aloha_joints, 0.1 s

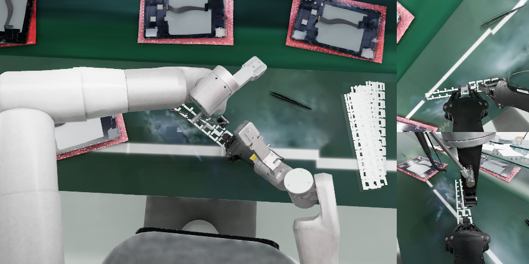R joints -27 10 -9 -121 -18 30 43, 320 -58 13, 54 61 -58, 75 -66 0, 0. L joints -86 15 104 -90 -147 50 58, 371 -21 37, 8 -6 -99, -68 -73 -1, 20. Camera 142 11 848, 22 1 -97, 5 -100 0
[-1.494, 0.261, 1.815, -1.570, -2.561, 0.877, 1.016, 0.29, -0.476, 0.169, -0.160, -2.119, -0.313, 0.520, 0.748, 0.00]

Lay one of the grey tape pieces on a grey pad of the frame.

[-1.494, 0.366, 1.803, -1.684, -2.498, 0.847, 0.994, 0.20, -0.477, 0.169, -0.161, -2.116, -0.316, 0.529, 0.747, 0.00]
